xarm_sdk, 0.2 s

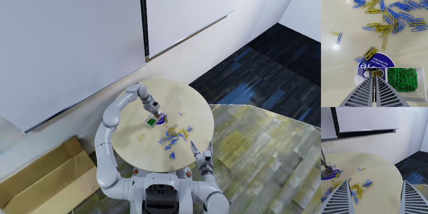R 363 -256 165, 94 1 -34, 0 -100 -1, 119. L 635 63 78, 4 -31 -95, -82 54 -21, 4. Camera -142 0 1317, 56 2 -83, 4 -100 0
right.set_servo_cartesian([363.0, -256.2, 165.0, -178.1, -70.4, -1.7])
right.set_gripper_position(844)
left.set_servo_cartesian([635.5, 62.6, 78.3, -167.6, -13.1, -126.3])
left.set_gripper_position(30)

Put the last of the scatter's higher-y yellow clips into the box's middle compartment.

left.set_servo_cartesian([634.4, 67.5, 65.9, -167.8, -12.8, -126.1])
left.set_gripper_position(29)
